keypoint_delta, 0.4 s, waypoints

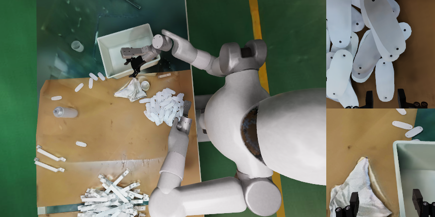R -194 790 275, -75 60 -28, -35 -1 94, 71. L 105 956 -40, 0 100 1, 97 0 -24, 33. Camera 994, 0 100 7, 100 0 0

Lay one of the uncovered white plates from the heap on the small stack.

L501526499498499500506500498
